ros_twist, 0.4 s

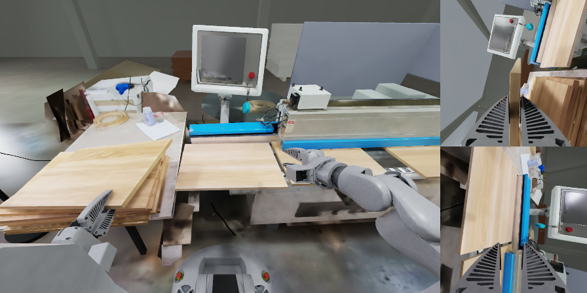R 296 -231 234, 87 19 -47, 46 10 89, 44. L 112 346 230, 100 -1 0, 0 -24 -97, 22. Base. Camera -224 26 665, 81 -1 -59, 0 -100 1

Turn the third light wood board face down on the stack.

right_twist: {linear: {x: 0.000, y: 0.000, z: 0.000}, angular: {x: 0.00, y: 0.00, z: 0.00}}
right_gripper: {position: 0.046}
left_twist: {linear: {x: -0.014, y: 0.055, z: -0.119}, angular: {x: 0.26, y: 0.00, z: -0.04}}
left_gripper: {position: 0.000}
cmd_vel: {linear: {x: 0.000, y: 0.000}, angular: {z: 0.000}}
